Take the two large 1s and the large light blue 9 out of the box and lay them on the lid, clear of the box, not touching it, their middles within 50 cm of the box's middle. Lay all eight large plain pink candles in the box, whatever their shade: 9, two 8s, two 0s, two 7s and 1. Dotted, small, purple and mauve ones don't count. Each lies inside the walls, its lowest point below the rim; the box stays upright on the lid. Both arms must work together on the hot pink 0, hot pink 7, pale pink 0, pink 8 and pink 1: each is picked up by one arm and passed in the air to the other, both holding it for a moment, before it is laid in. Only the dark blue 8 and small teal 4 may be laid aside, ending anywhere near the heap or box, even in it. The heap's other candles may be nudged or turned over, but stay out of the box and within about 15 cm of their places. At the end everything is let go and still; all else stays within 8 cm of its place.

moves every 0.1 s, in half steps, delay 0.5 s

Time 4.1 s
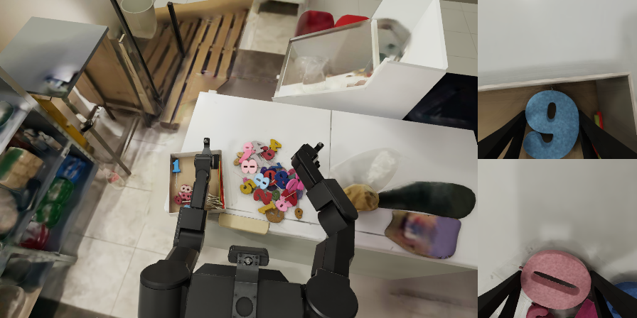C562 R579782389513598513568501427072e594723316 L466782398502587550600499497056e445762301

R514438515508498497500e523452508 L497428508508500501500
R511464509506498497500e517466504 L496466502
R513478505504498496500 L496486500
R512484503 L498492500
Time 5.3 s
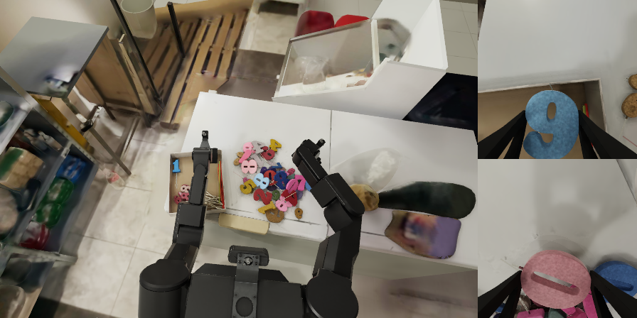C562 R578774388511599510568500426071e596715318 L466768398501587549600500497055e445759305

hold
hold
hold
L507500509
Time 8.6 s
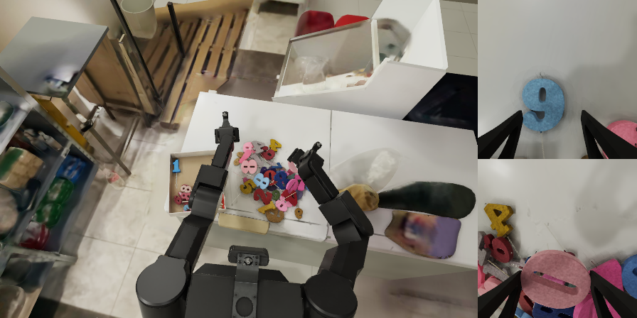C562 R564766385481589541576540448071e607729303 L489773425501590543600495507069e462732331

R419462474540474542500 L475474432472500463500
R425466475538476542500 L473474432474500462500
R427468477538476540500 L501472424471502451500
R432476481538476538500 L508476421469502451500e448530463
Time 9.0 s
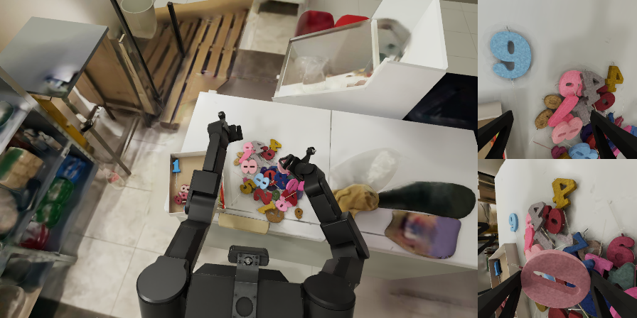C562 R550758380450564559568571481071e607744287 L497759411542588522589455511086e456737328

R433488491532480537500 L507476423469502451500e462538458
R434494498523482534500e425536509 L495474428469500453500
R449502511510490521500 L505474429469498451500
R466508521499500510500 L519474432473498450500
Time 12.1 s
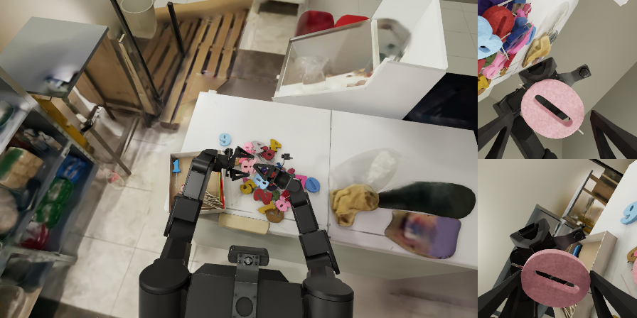C562 R517742372413491548517587546071e587762278 L515743372598515490518417554086e437753312

hold
L498500504500498502495
L500500504500498502495
L498498504500498500490
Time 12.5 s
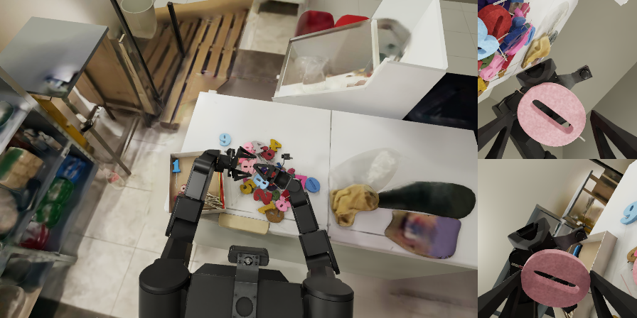C562 R517742372413491548517587546071e587762278 L518743371598515490518417553086e439754312

L498498504500500500490
L498498502500500500490
L500500502500500500490
L500500500500500500490
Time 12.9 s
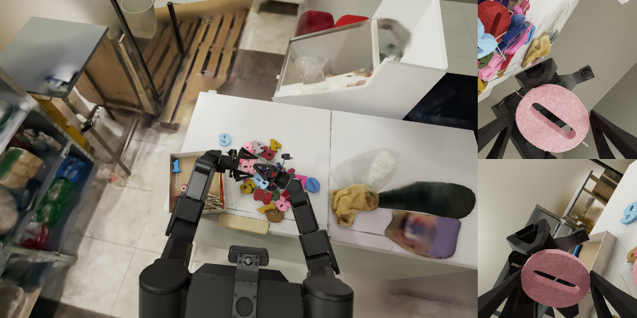C562 R517742372413491548517587546071e587762278 L519744370598515490518417553083e439754312

L500500500498500500495
L500500500500500500495
L500500500500500500495
R502500500500500500514 L500500500500500500505
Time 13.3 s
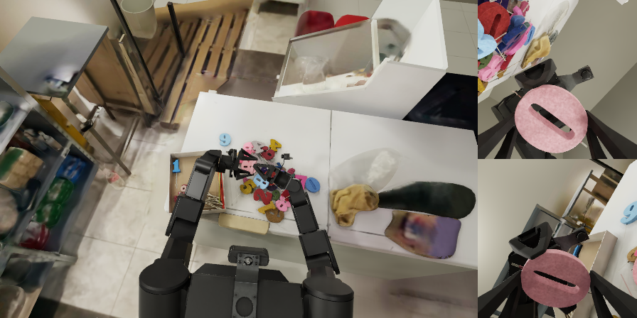C562 R517742372413492548517587546071e587762278 L519743371598515490518417553070e439753312

R502500498500500500514
R509502493500500500510
R517502490
R542508480501500494500 L492498501
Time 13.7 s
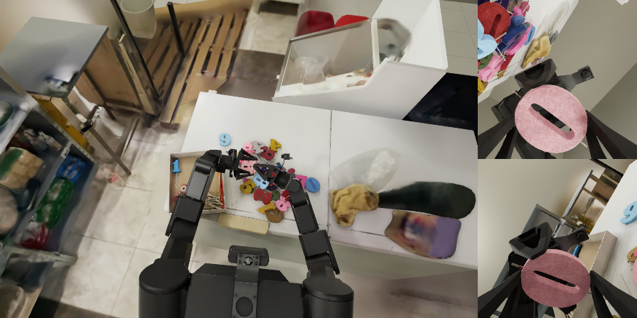C562 R517742372413492548517587546071e587762278 L519743371598515490518417553070e439753312

R565512469501502490500 L484498502e476492502
R585526464501506466495 L461504510505500512500e451474513
R585532464501506446495 L434514521513502527500
R569522469506506437491 L413520535522502544500
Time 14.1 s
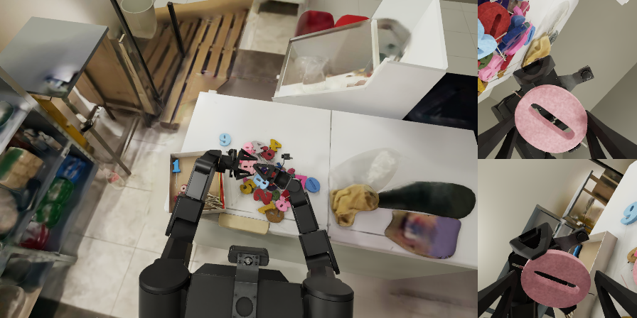C562 R518742372413491548517587546084e588762278 L519743371598515490518417553070e438753312

R552518475506504437494 L415524534528504556500
R536518474504500439500 L421530532528506562500
R536514480506502439500 L423532532528508562500
R542512482506502437500e541464504 L425530531528510562500e441404536
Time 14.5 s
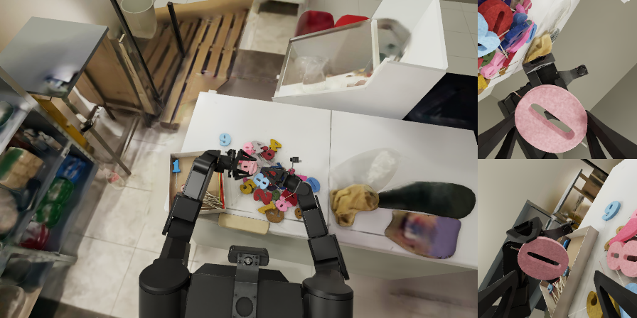C562 R529747369414505551531584545081e596760273 L516744371598518489521417552070e434751313

R538516478504502437500e533468505 L425530531528508562500e451406531
R532518483504502441500 L417532532528506564500
R535522485504502439500 L419532530528508562500
R528536497503502447500 L426532525528510560500
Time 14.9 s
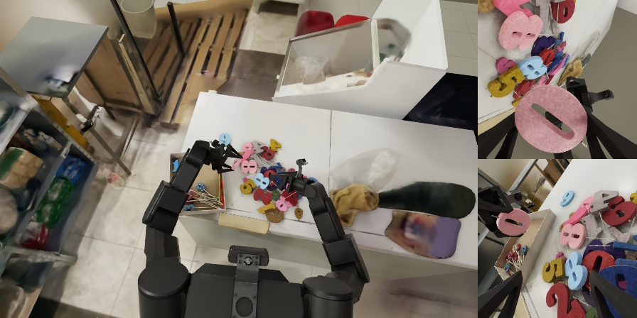C562 R541754366427541555567561543073e609752271 L499750378583555493553424537070e420737320

R515546509502500456500 L426528527528510560500
R503544512498500476500 L426542527526508558500
R495538515495500494500 L426556527526508558500
R493524509 L445580515516506543500
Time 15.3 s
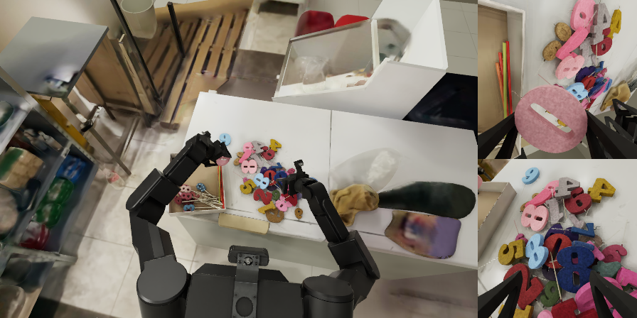C562 R550759364455567559588524540073e614746273 L484757385552585504583448522070e412721327

R496514500 L461592508509502525500
R500504498 L478578502501498512500
L489564491495498507500
L506538495
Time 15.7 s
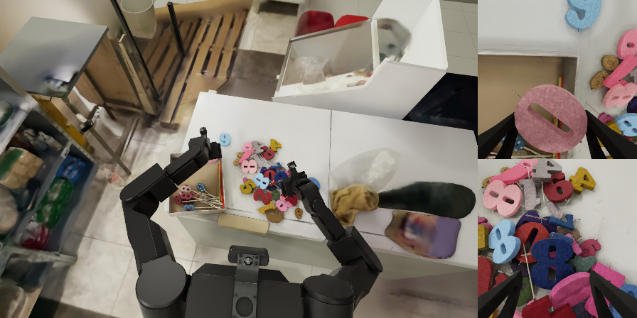C562 R553765366474574562592500540073e615743277 L470764392515597521598483509070e411712330

L514528497
L514520495
L509514493
L510506497
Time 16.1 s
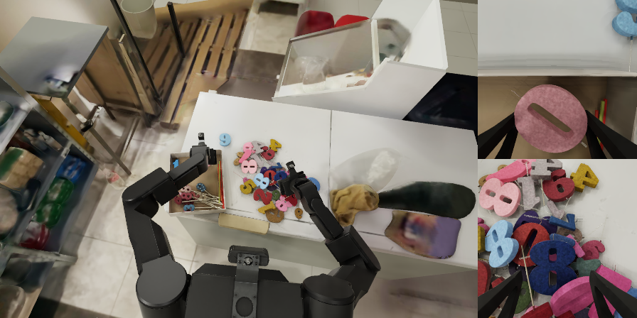C562 R553767367473575561592500539073e614744278 L461777394498596527600499508070e413715329

L510504497
L510504497500502498514
L510504497500502498510
L510494497500502500506
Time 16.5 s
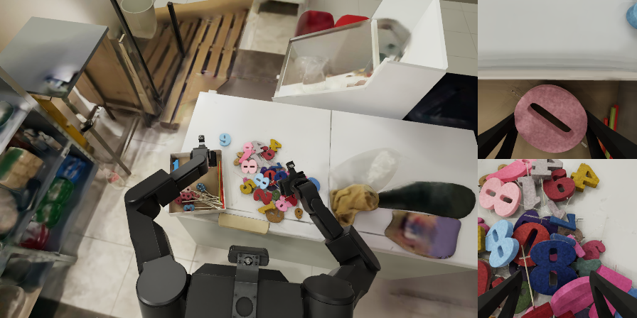C562 R552767367473575561592500540073e614744278 L461781394498596527600500508070e414717329

L508484497
L504450500
L502422500
L470406483509502509495
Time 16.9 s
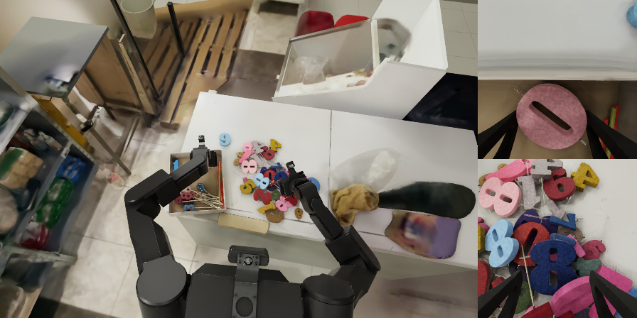C562 R552768367473575561592500540073e614744278 L461781394498596527600500508076e414717329

L432416458510500517495
L397450430506498523490
L394466422507498527490
L404480419505502526490
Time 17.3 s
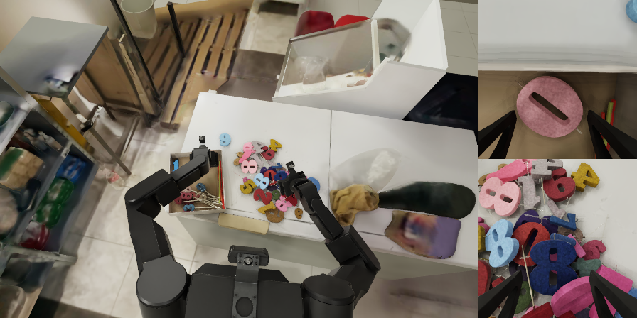C562 R552768367473575561592501540073e614744278 L463778393498597525600500509079e413715329

L406486423504502524490
L417526456502500516490
L437560490501500510490
L458566502498496504490e492528485
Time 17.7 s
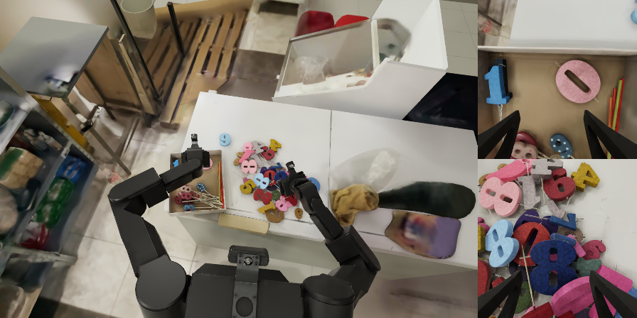C562 R552768367473575561592501540073e614744278 L451765385485594529599512512068e404706327

L466548503496494500490
L481512510500498502490
L486502503500496500490
L492500499500496500490
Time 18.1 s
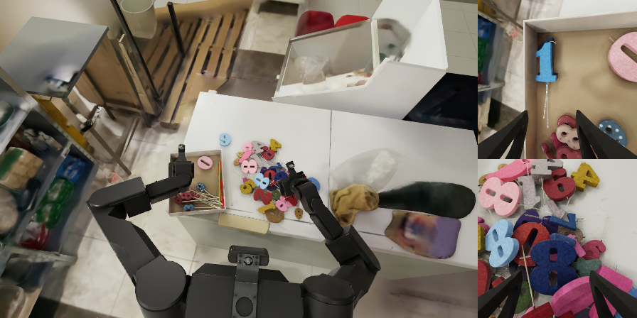C562 R552768367473575561592501540073e614744278 L436766375473590534596525510051e394702320

L492500499500498500490
L494500499498498500491
L494500499498498500495
L494500501
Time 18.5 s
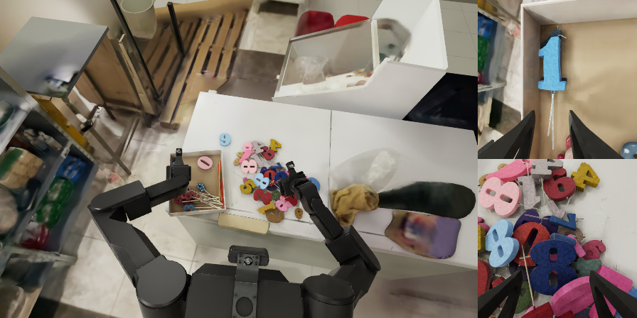C562 R552768367473575561592501540073e614744278 L431774375471590532596527511035e393706319

L496498500
L496500500
hold
L500508502
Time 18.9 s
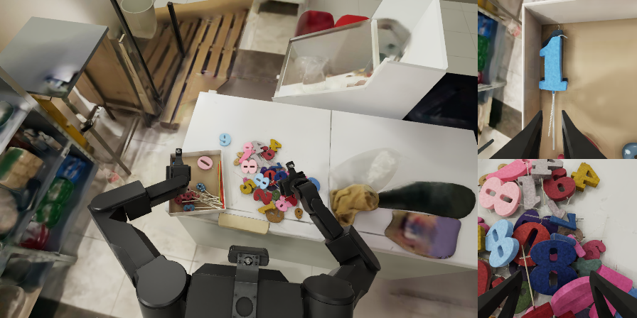C562 R552768367473575561592501540073e614744278 L431774375471590532596527512020e393706319

L500516502500502498500
L500522502
L498524502
L498520504
L503518506
L508512503
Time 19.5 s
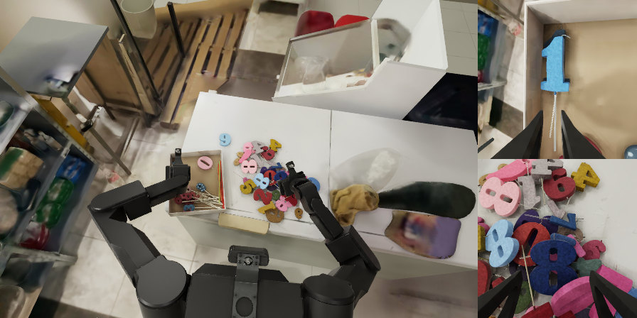C562 R552768367473575561592501540073e614744278 L430775376471590532596527512019e393706318

L510506501
L512502501
L512502501
L512502501
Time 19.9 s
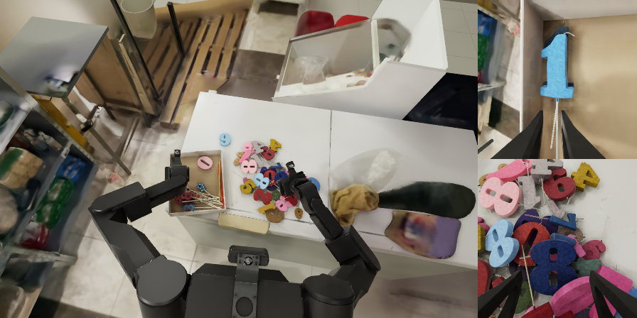C562 R552768367473575561592501540073e614744278 L429779376471590531596527512019e393708318

L512502501
L510502499
L506502499
hold
hold
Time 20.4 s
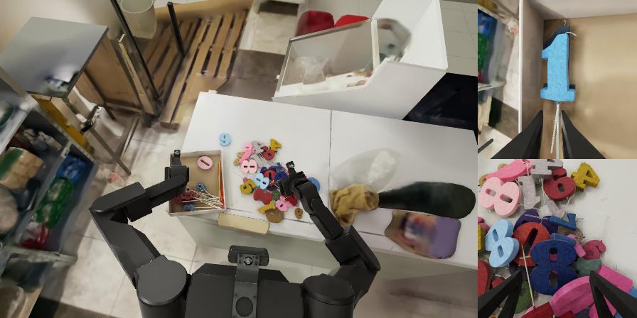C562 R552768367473575561592501540073e614744278 L428779376471590531596527512019e393708318

hold
hold
hold
R496508504498498500500 L500500500500500500495
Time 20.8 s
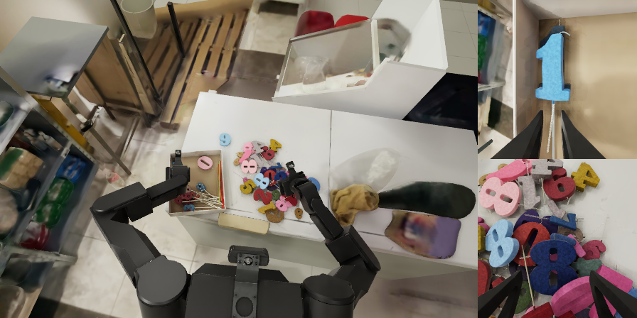C562 R552768367473575561592501540073e614744278 L430780376471591531596526512019e394709318

R493516509496498502500 L500502500500500500495
R490530517494498503500 L500500500500500500492
R482540522492496503500 L500500500500500500493
R482536520494498503500 L498500500500500500495
R490526517 L500500500500500500495
R493518513 L498488500
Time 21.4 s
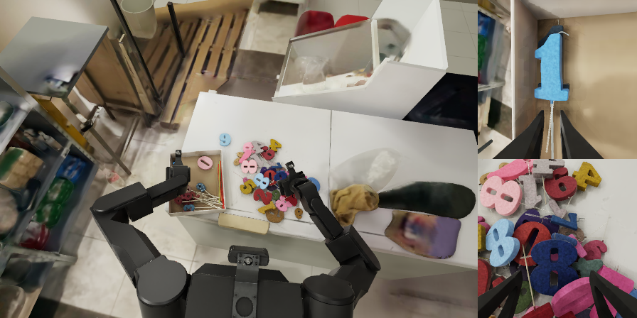C562 R552768367473575560591501540073e613744279 L430780376471591531596526512016e394709318

R489516511 L498476500
R491508507 L498444502
R494504503 L496414504
R496502502 L499418508506504501505
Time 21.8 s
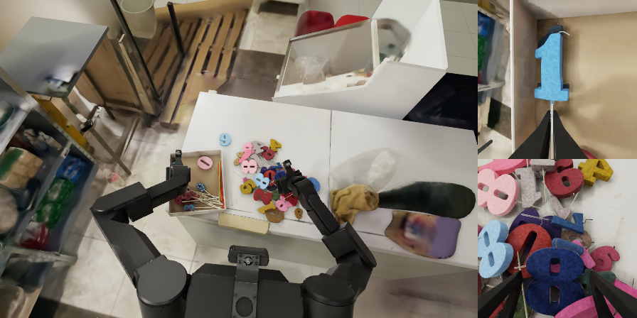C562 R550774371471577557591504542073e611745281 L430780376471591531596526511002e394709318

R496502502 L484442502506500503500
R496502502500500500495 L477474494
R494502501500500500495 L483490496
R496500500500500500490 L484490500
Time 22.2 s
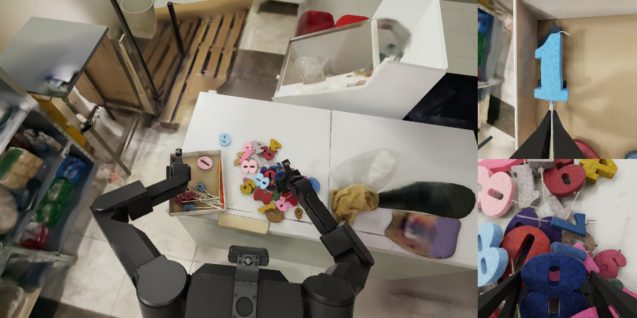C562 R549776372470577556591504542073e610745282 L432775376473592529596525512002e394707319

R498500500500500500490 L484490500
R498500500500500500490 L484490500
R498500500500500500495 L484490500
R497496506500500500495 L486494499
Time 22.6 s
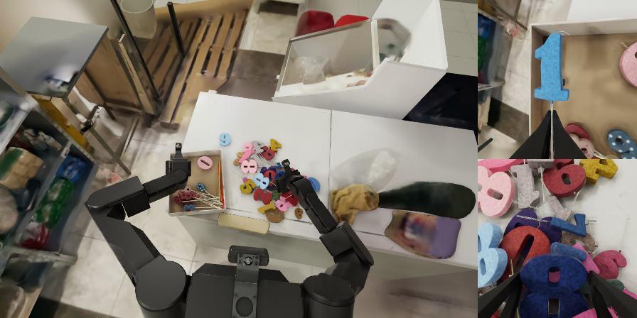C562 R549777372471577557591504542069e609745282 L433766377473591532596524511002e393701320

R493492515500500500495 L492496499
R488480525500500500505
R487470531 Le500486504
R486446538 Le502486504
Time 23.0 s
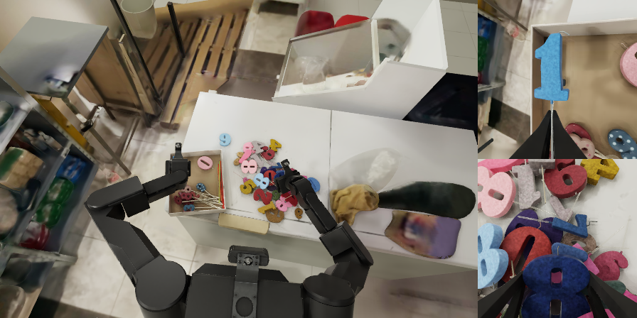C562 R549777373470577557591504542064e609746283 L432766377473591532596525511002e392701319

R488428537
R489432531
R492450521
R497478506
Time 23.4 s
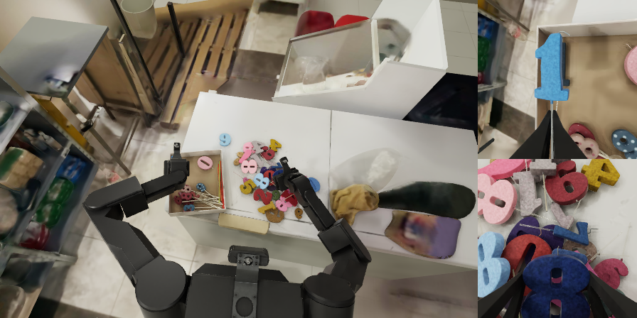C562 R547775375471577556591504542064e608745286 L431765377472590532596525512002e392700319

R500490502
R500492500 L500504498
R500492500
R500492500
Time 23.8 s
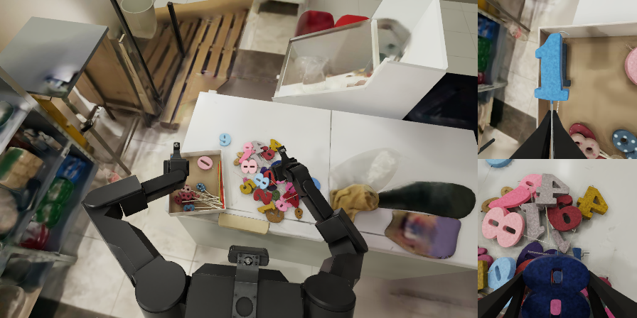C562 R545764381471578556591503542064e605741293 L431765377472590532596526512002e392698319

R500492500
R502494502
R500496502
hold
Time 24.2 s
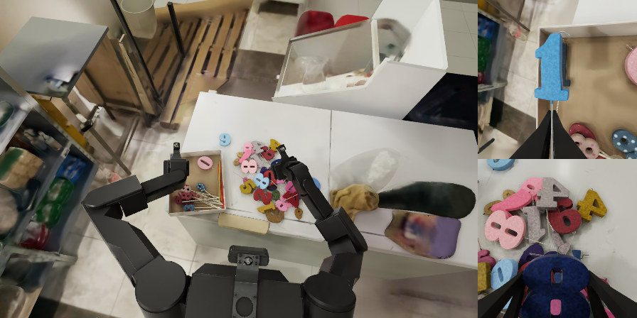C562 R544763382471578556591503542064e605741294 L431765377472590532596526512002e392698319

hold
R513500505498496498500 L511500509500504500500
R523504508496494496500 L524500516500506500500
R564510522491490489500 L556502537500512500500
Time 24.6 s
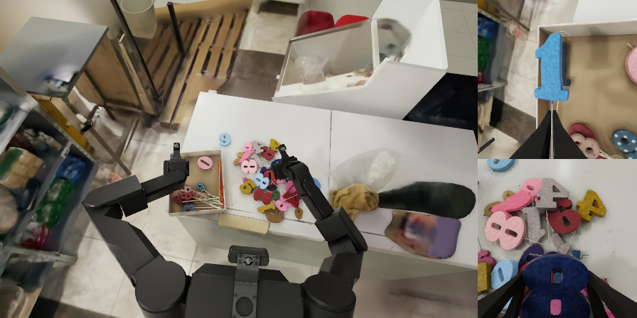C562 R545763382471578556591504542064e605741294 L431765377472590532596526512002e392698319

R599524528484486483500 L580502556500516500500
R637530543480488478500 L613504571500522500500
R643536542476484478500 L618504575502524500500
R641546542476484478500 L610506578502522500500
R645552540476486476500 L608506576500520500500
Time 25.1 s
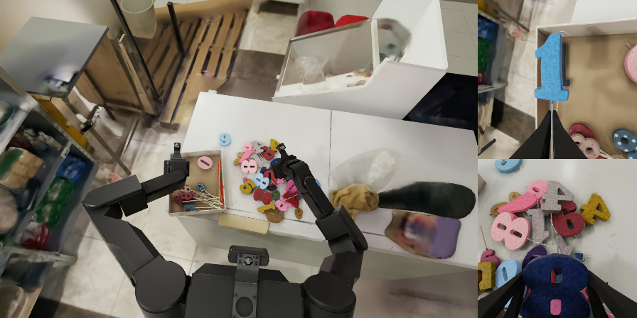C562 R544762382467578553588505548064e606738295 L432765378472590532596526510002e394698321

R621570528478494482500 L610502578502518500500
R592582521483500488500 L612502579502520500500
R543580504487500493500 L610504578500520500500
R518566494489502495500 L606502578502518500500e611514529
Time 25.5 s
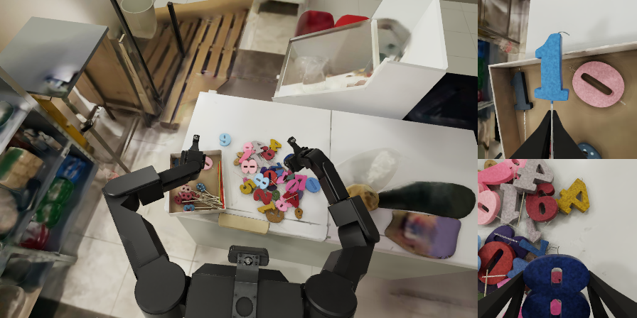C562 R562764389468587538578501563064e611727301 L450766390478591536596526494002e407700330

R511544491494500497500 L606502578502518500500e619514523
R509538491496502496500 L608506576502516498500
R507526493 L586536560500510500500
R503518492 L565554546500506500500
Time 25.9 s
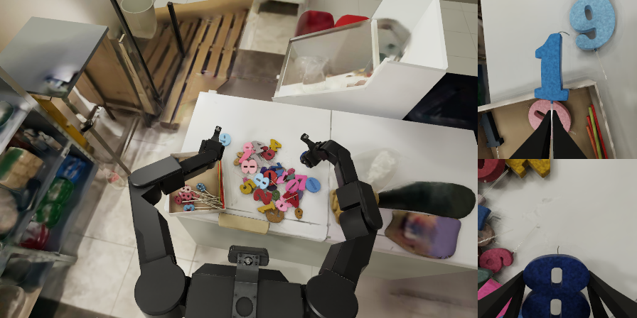C562 R581774396473592528572500569064e610716308 L471768403484591539594526478002e424701338

R505514491 L527556526
R505514493 L500556504496492500500
R503514494496498496514 L498544496
R505514491496500496510 L500532496
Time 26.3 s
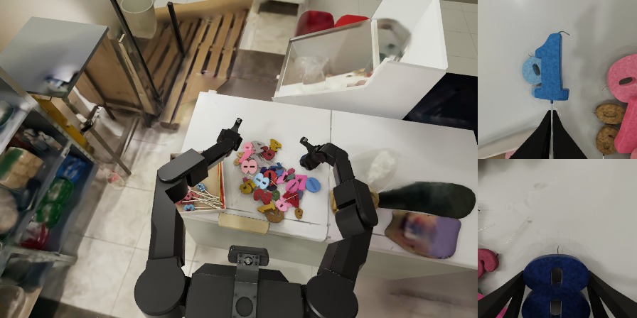C562 R582780396474593527573500569064e607717311 L491770417490590542589527463002e445703343

R501500494498500498506 L520518494
R502482498 L529512489
R496448496500494500500 L525508490
R491420495502490498500 L519508490
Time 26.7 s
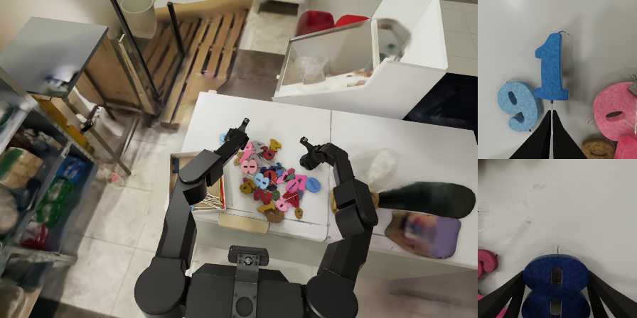C562 R582780396474593526573500569066e607717311 L496778423491590543588527462002e460705342

R468410485503468492495 L519508490498502498514
R441410474501448488495 L519506490498502498514
R418432468500436484490 L521496492498502498511
R412458464498432482490 L516484494
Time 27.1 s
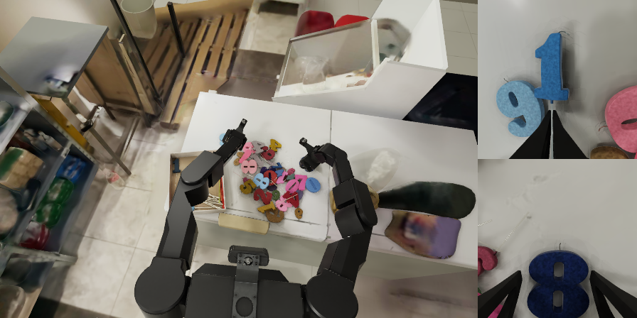C562 R581780394476594523572502569074e607716311 L495780423490590542589527463002e462706342

R402472459496432482490 L508456499
R402472461496432482490 L502432500
R412492464496438484492e460456540 L471414491500496498500
R425516471499448486500e456460539 L423414477498486500500
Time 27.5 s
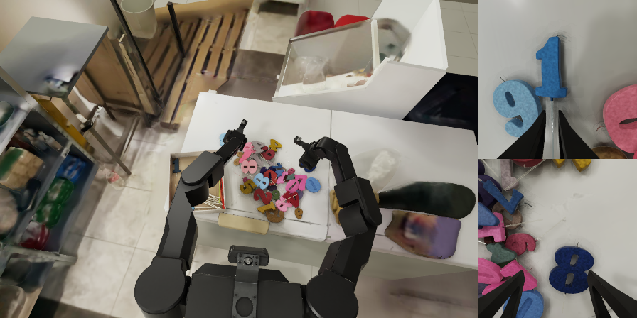C562 R575767389478596514553500585067e608713311 L495781423490590542589527462014e462706342

R464530481499468486500 L397450458492484501500e367494495
R483532492500490496500 L404474443490484501500e378506486
R498520498 L415490434490484497500
R501514494e502484504 L410498426488486499500
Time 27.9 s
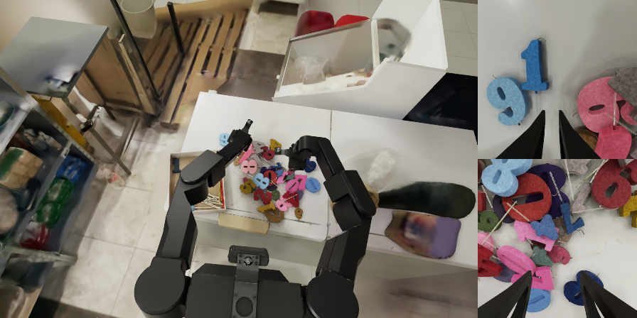C562 R557762381484599502510500600050e602709317 L500775419491591540589526461015e459705342

Re503472506 L399494430488482501500
R516496500501498492500 L395492434488482501500
R515492505 L399494432488482501500
R512496501 L399496430486480503500e416466468
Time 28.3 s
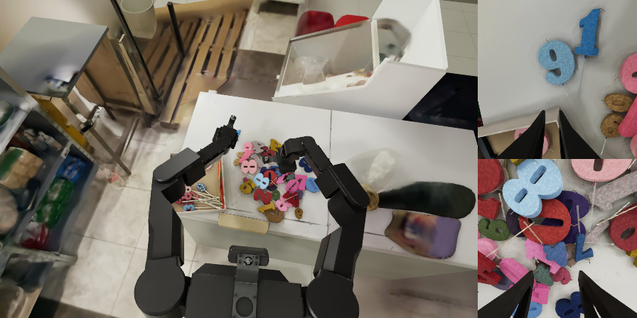C562 R549766378491600500490499600048e596705322 L482765411484593533593525474015e438702342

R508498499 L397496430486482503500e420458466
R504498500 L389486436491484509500
Re500482504 L394494440492482505500
Re498480504 L396514440490482503500
